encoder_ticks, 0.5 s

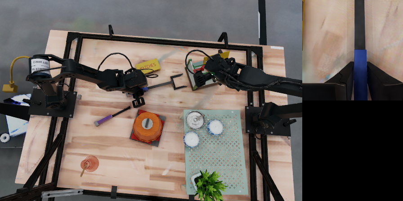R joints -22 76 46 -26 23 30, 185 -184 144, 56 32 -77, -51 86 -1, 79. L joints 14 103 45 2 -3 -5, 103 85 17, 18 -50 -85, -94 -34 1, 13. Camera -200 25 1005, 25 2 -97, 9 -100 1
1796,2914,2572,1752,2311,2390,79,2206,3215,2556,2066,2018,1997,13

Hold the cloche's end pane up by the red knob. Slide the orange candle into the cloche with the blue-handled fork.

1819,2881,2616,1668,2323,2415,79,2206,3215,2556,2066,2018,1997,0
